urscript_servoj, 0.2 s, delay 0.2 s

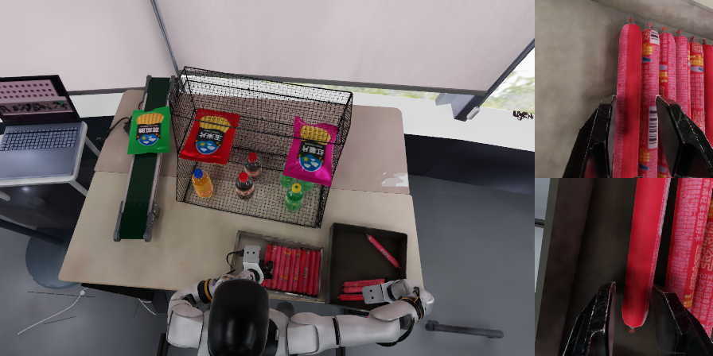R joints -30 -94 80 53 17 -68 47, 123 -396 15, -4 18 -98, 99 14 -1, 23. L joints -25 21 -55 -32 -90 17 78, 212 -41 25, 55 -38 -74, -8 -91 40, 27. Camera -10 -43 1113, 44 1 -90, 5 -100 1
servoj([-0.5229, -1.6339, 1.3964, 0.9186, 0.2922, -1.1794, 0.8161]) # right
rq_move(184) # right
servoj([-0.4386, 0.3700, -0.9578, -0.5644, -1.5705, 0.2968, 1.3590]) # left
rq_move(170) # left

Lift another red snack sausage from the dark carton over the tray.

servoj([-0.5452, -1.6225, 1.3867, 0.9184, 0.3042, -1.1680, 0.8482]) # right
rq_move(244) # right
servoj([-0.4454, 0.4546, -0.8931, -0.6856, -1.6446, 0.3086, 1.3146]) # left
rq_move(165) # left
